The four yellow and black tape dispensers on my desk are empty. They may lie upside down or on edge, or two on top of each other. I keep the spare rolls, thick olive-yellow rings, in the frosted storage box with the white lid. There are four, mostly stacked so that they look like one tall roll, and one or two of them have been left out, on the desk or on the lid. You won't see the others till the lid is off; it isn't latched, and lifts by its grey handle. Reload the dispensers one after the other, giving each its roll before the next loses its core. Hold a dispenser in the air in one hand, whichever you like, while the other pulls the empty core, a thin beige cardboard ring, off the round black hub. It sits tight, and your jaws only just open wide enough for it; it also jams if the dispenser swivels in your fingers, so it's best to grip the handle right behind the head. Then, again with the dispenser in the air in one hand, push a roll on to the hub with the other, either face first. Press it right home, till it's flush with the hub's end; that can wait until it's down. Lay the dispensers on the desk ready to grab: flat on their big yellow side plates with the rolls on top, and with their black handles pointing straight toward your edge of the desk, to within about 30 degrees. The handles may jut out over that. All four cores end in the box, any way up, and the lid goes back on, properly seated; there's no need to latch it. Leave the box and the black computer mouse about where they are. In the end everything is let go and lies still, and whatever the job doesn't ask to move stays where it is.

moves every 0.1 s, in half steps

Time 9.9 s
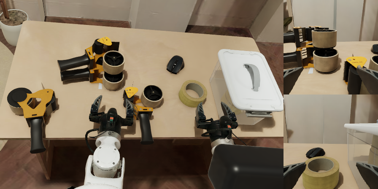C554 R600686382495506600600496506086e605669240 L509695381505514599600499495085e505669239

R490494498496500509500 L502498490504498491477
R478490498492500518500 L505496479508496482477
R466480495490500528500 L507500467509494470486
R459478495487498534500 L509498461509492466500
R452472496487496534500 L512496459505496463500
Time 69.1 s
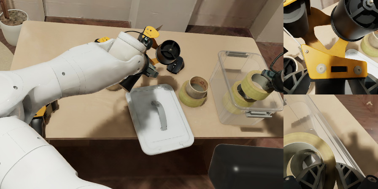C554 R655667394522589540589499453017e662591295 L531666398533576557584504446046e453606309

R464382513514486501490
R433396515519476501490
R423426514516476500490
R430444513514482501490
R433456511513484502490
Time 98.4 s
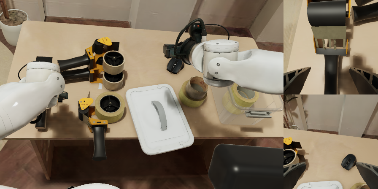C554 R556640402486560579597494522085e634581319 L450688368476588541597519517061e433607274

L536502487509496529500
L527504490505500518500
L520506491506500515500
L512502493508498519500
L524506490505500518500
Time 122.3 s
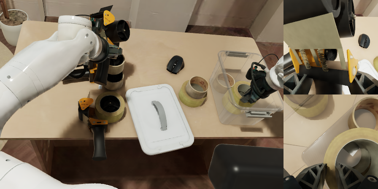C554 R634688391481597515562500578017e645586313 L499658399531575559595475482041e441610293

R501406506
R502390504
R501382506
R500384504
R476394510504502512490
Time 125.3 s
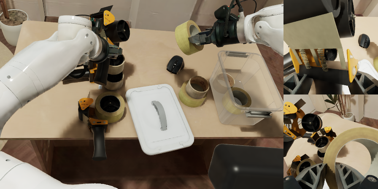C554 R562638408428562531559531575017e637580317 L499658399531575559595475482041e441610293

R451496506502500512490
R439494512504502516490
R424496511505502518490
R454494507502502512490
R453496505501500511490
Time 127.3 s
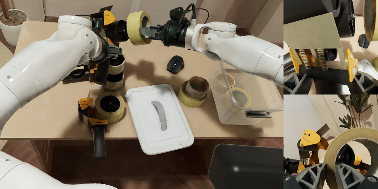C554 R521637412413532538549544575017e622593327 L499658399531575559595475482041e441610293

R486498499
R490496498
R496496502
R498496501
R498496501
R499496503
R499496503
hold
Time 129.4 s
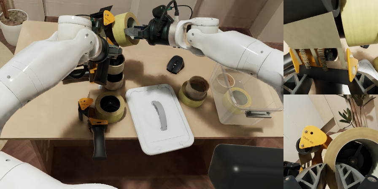C554 R509640411416539537552544573017e612594329 L499658400531575559595475482041e441610293

R483508498502510487490
R489510501497506490490
R490512503494506492490
R491510505494506494490
R495508503497504495490
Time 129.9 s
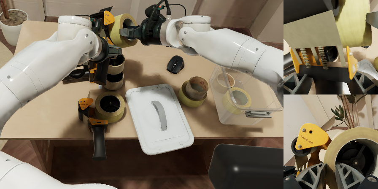C554 R506642412421546541560542568017e609592329 L499658400530575559595475482041e441610293

R494510501
R492512502
R490514503
R490516503
R495512503
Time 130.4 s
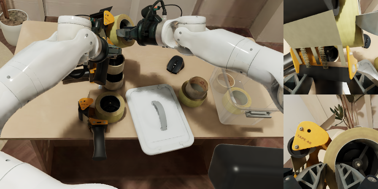C554 R504643413422546541560542568017e606593329 L499658400530575559595475482041e441610293

R500508500
R502506499
R502504499
R502504499
R502506499
R502504499
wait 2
R500502500500500500518
R500502500500500500518
R500502500500500500515
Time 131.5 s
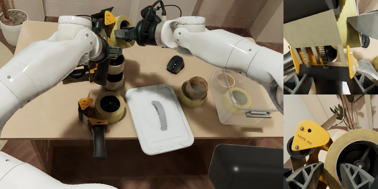C554 R504644413422546541560542568033e606593329 L499658399531575558595475482041e441610293

hold
hold
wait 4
R520486494
R536472487
R547478507500500500540
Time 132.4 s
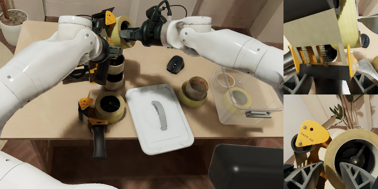C554 R509642412422547541560542568041e610592329 L500658399531575558595475482041e441610293

R541494521499498503540
R540512533501500502538
R540518537500502500518
R513518525500502500507
R489516517
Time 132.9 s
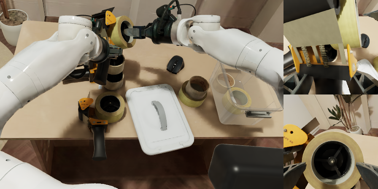C554 R515645418421546541560542568085e610595329 L500658399531575558595475482041e441610293

R475516509
R481516510
R481516510501502497500
R480518509
R487510505
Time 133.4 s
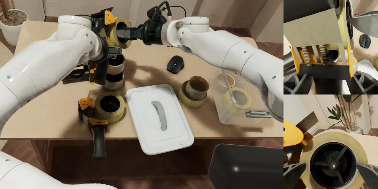C554 R510649420422546541561542568086e603598330 L498658400530575559595475483041e441610293

R497506504
R503504501497496504500 L508500498
R502504499497492506500 L505500497
R502504499495492507500 L504500498
R500502500495492507500
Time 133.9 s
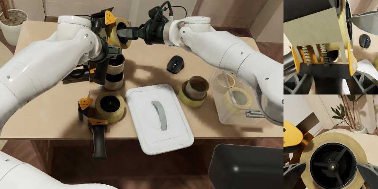C554 R510649420418544536555546570086e601601330 L499658400530575559595475482041e441610293

R499502498498494505500
hold
R510490493501502497500
R525476487502506495500
R530464484503506494500
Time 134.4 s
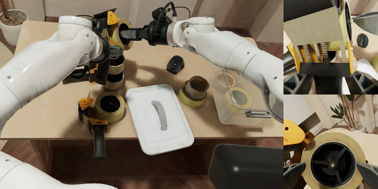C554 R514648419419545538557544569086e605599330 L500658399532575558595474481041e441610293

R528462485503506494500 L492502502
R513474491 L492502502
R500484496 L495502503
R497492499 L496500502
R498492501
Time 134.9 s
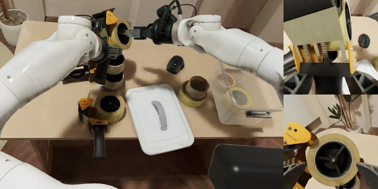C554 R517645417421547540560542568086e611594329 L499658399531575559595475482041e441610293

R499492503
R499492503
R501494502
R500496500
hold
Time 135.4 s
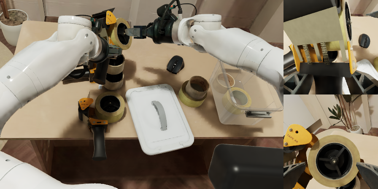C554 R516644418421547540560542568086e611594329 L499658399531575559595475482041e441609292

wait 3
R517496502 L481514481498504492490
R532494505 L462526463496510484490
R526496506 L455526472495504491490
R509502500 L454526473493502490490
R500502496 L454526461493508483490
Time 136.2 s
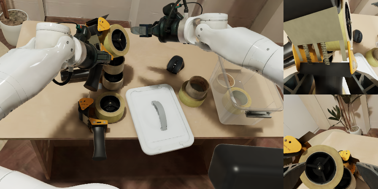C554 R521643418421546540560543568086e614593329 L494661393544572554590463475041e437609285

R501502497 L431534455492506484490
R502504499 L449528468493502490490
L456524469492502489490
L452524460492504484490
L431532455490502485490
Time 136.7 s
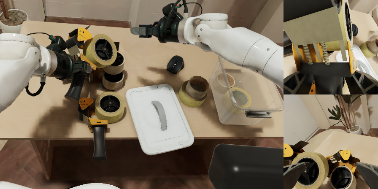C554 R521643418421546540560542568086e614593328 L481666384556568547583451473041e434607277

L449526468493502490490
L456524469492502489490
L453524459491502482490
L434532453487500484490
L451526467491500491490
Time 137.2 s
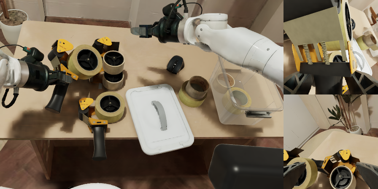C554 R521643418421546540560542568086e614593328 L470672375565564541576440475041e433607273

L458526468490498490490
L457530457490500485490
L441540450487498484490
L456528464490498490490
L463532465489496492490
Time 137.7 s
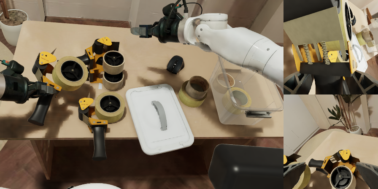C554 R521643418421546540560542568086e614593328 L460678366572560536569430480041e433608273

L469538458488496486490
L459550449484494486490
L470536464489496492490
L481540465489494492490
L489550458486490491490
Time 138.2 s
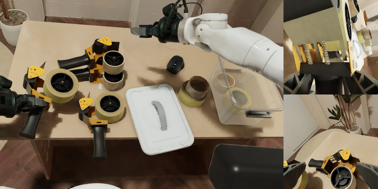C554 R521643418421546540560542568086e614593328 L454687358575556534563423489041e434610274

L485560451483488493490
L490540464488492495490
L494534476492492498490
L501532481494492497490
L504534478492494498490
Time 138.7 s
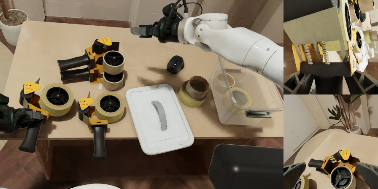C554 R521643418421546540560542568086e614593328 L452696351574557535561421500041e434612273

L504528482495496498490
L503516489
L501514493
L500516496
L499516494
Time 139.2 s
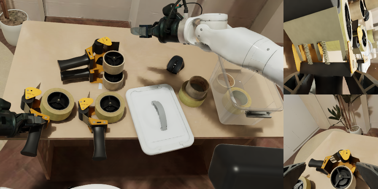C554 R521643418421546540560542568086e614593328 L453701350574558535561421501041e434614273

L499516494
L500516496
L500514496
L500508496498498496514
L499506494497498499513
